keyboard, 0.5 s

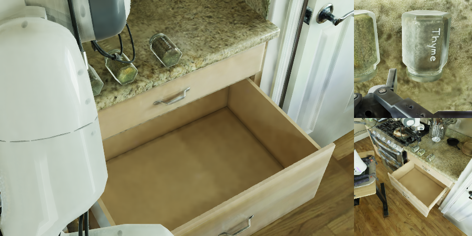R -250 743 878, -3 100 2, -87 -2 -49, 88. Camera 852, 0 74 67, 100 0 0

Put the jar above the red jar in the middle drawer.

> x1
